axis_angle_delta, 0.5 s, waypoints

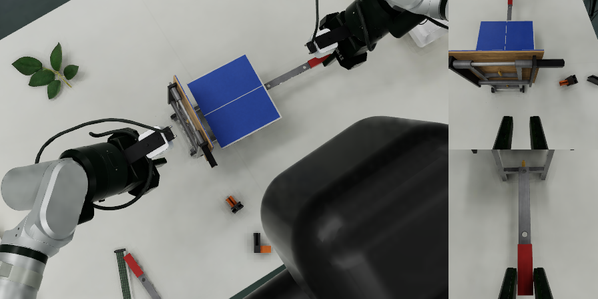R 346 -302 64, 5 52 -85, 99 -11 0, 16. L 345 105 182, -6 -62 -79, -99 11 -1, 17. Camera 156 80 1167, 13 -9 -99, -56 -83 0

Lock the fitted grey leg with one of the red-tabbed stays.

right position: 0.7 6.8 -0.2; rotation: 0.40 -0.54 0.74 0.2; gripper: 0.0
left position: 0.0 0.0 0.0; rotation: 0.05 0.95 -0.29 0.1
